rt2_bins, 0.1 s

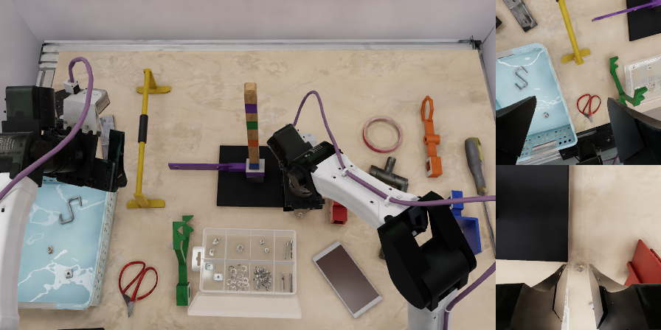R 312 -94 22, 20 2 -98, 5 -100 -1, 28. L 312 282 224, 43 -23 -87, -28 -95 12, 89. Camera -7 1 983, 40 2 -92, 0 -100 -2

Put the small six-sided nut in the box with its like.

0 128 128 128 128 128 128 174 128 128 128 128 128 128 0
